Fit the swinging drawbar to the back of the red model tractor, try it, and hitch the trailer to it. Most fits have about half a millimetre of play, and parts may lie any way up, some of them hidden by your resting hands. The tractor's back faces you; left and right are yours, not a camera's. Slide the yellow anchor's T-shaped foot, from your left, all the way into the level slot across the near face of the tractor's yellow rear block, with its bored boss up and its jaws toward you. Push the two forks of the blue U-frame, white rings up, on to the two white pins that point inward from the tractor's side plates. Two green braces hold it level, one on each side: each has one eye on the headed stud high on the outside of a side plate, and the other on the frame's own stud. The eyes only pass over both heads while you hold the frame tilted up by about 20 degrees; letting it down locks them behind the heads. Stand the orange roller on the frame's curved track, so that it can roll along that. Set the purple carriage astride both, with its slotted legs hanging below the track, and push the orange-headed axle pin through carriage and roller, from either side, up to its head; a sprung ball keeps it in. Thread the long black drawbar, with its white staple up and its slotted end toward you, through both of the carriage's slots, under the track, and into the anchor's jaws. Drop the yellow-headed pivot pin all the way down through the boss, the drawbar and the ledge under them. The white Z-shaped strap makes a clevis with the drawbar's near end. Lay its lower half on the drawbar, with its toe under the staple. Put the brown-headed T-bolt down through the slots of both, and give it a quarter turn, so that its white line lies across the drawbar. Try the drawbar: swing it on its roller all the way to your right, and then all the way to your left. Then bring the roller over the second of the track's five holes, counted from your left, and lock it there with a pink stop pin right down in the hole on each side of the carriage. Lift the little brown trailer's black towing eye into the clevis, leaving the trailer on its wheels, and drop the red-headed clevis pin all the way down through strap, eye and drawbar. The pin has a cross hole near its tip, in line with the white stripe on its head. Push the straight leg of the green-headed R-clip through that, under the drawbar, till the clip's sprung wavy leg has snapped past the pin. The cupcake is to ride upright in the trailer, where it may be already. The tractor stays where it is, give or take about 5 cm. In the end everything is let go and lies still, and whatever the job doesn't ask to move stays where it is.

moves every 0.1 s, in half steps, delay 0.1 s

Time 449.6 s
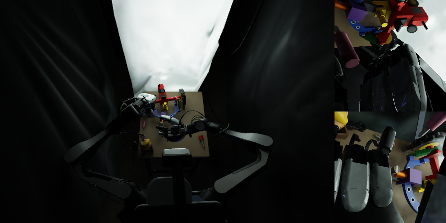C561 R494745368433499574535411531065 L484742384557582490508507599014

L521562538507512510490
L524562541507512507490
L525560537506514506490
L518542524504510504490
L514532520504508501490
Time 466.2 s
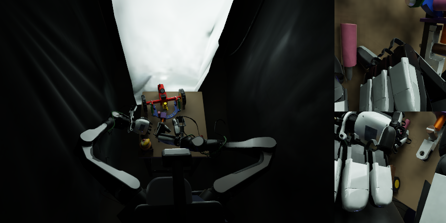C561 R502746369496573568598491515060 L465792387502599514598501478014

R499494496474522514500
R500492497476524515500
R499494496474524517495
R497492497476522515495
R497494497474522514495
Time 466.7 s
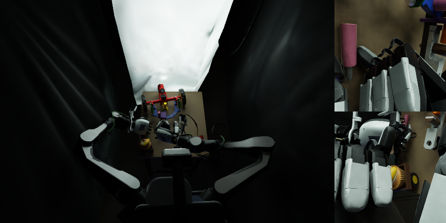C561 R504745369499588547599506491057 L465792387502599514598501478014

R500492497474522514500
R501492501474524514500
R503492506477526514500
R501494504477526514500
R501494501476524512500
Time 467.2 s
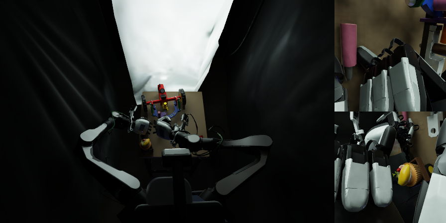C561 R505745369496597526594513468056 L465792387502599514598501478014

R501494501476524512495
R501492504476526512495
R501492504476526512495
R500492503476526512500
R501492501474526511500
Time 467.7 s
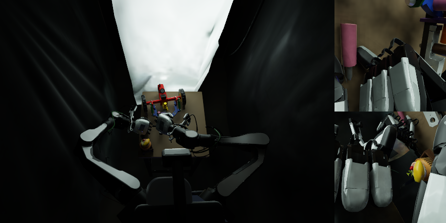C561 R507745369489599507584513446051 L465792387502599514598501478014

R503494503474526511500
R501492504476526510500
R503494506476528510500
R501494504476528510495
R503494503476528507495
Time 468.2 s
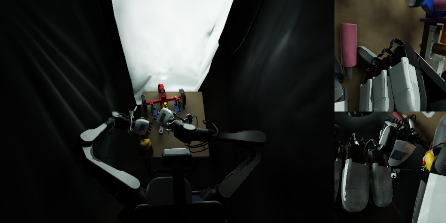C561 R508745368479597485565503424049 L465792387502599514598501478014

R503494503476526507495
R501492504474526508500
R503492506474528508500
R504494507476530507500
R503494506476530507500
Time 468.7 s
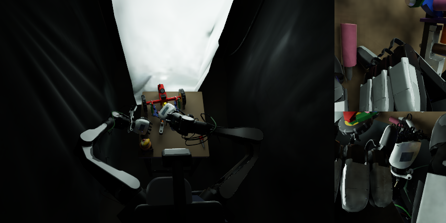C561 R509745368468591472548490413046 L465792387502599514598501478014

R503496503474528505500
R504494504474528505495 L503470497500502500490
R504494504474528505495 L506442494501504499490
R501496504486518503500 L503446500
R501496504486518503500 L506450503511508497490
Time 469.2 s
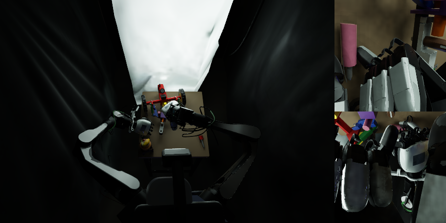C561 R511744369457582463528473408042 L469787384505599512597499474014

R501496501479524504500 L508454500517516500490
R503496503475528503500 L526452492521524499490
R504496507475530503500 L534452489524526496490
R504496504475530503495 L533456488525526497490
R504496504475530503495 L531458486525524497490
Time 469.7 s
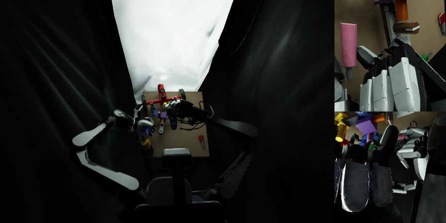C561 R512744368446572458508454411041 L475778382508596528590505456014

R506498503475530503495 L531458486525524497490
R506500503473530501500 L531458486525524497490
R506500503473530501500 L533458488527524499490
R506500503473530501500 L534458489527524499490
R506500503473528501500 L534458489527524496490
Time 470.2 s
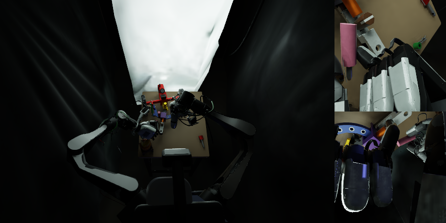C561 R513744368433561458488436424038 L485770377518588545577515439014

R507500504472528500500 L533458490527524496490
R506500503475528500495 L528464492525520497490
R506500503479524501495 L526466495523516497490
R504500501483518500500 L520472495518514499490
R503500503490510498500 L508482500511506497490
